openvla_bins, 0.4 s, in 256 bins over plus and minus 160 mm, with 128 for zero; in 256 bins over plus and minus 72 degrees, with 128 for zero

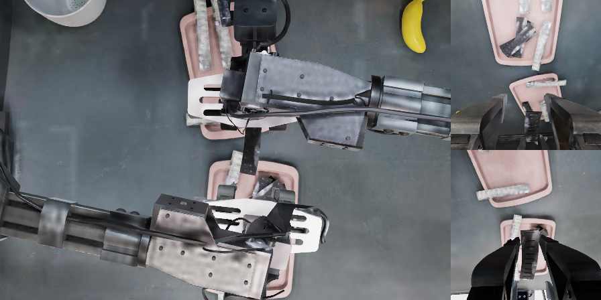R 37 -44 677, 4 6 100, 100 2 -4, 21. L 39 58 682, 5 -22 97, -99 -10 3, 46. Camera 854, -3 -5 -100

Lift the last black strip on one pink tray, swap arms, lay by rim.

128 128 128 128 128 128 59 128 106 129 128 128 128 187
